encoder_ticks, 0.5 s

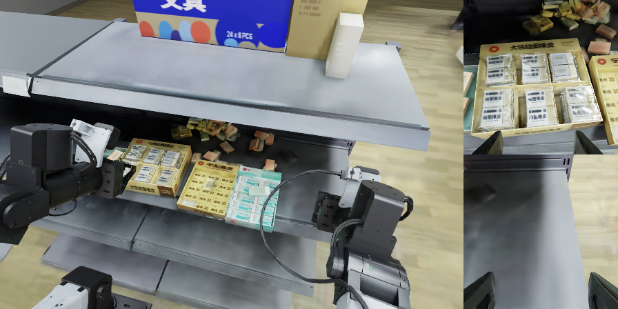R joints -8 42 41 -30 -5 -3, 277 -255 95, 86 -3 -52, -4 -100 0, 70. L joints -3 37 55 -53 0 0, 222 221 140, 81 -4 -58, -5 -100 1, 50. Camera -76 -99 557, 68 16 -72, 23 -97 0
1951,2528,2516,1705,1988,2013,70,2019,2473,2679,1440,2054,2048,50

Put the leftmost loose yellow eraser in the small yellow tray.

1951,2528,2516,1705,1988,2013,70,2225,2493,2737,1363,2206,2180,70
